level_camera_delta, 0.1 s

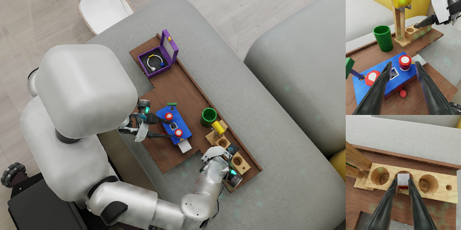R 186 1048 203, 51 66 56, 74 0 -67, 17. L -13 1005 272, 94 34 -6, -6 -1 -100, 39. Camera 1145, 0 95 30, 100 0 0

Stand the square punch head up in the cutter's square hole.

R500485500500500500483 L468493530497518486502
